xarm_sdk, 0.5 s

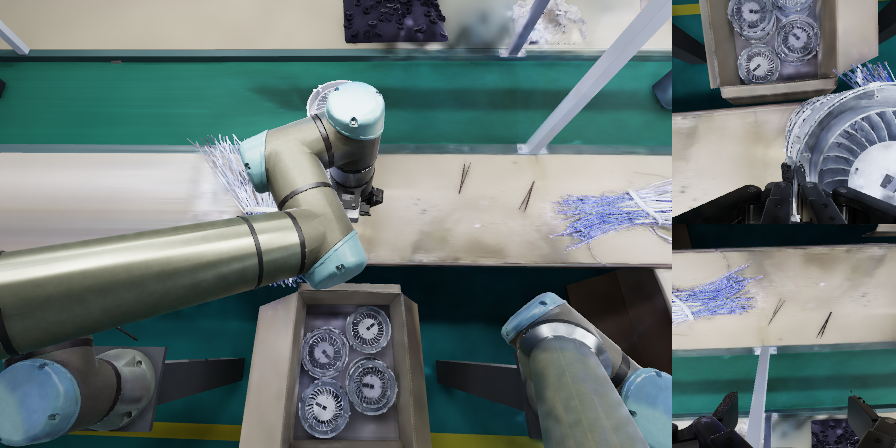R 368 -526 513, 45 1 -89, 4 100 3, 88. L 362 -21 227, -1 0 -100, 10 99 0, 4. Camera 77 -3 867, 36 2 -93, 1 -100 -1
right.set_servo_cartesian([367.7, -526.1, 513.5, 178.1, 26.9, 177.0])
right.set_gripper_position(850)
left.set_servo_cartesian([361.5, -20.6, 226.9, -179.9, -0.4, 174.1])
left.set_gripper_position(43)

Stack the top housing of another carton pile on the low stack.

left.set_servo_cartesian([361.2, -20.1, 219.9, -180.0, -0.5, 174.1])
left.set_gripper_position(0)
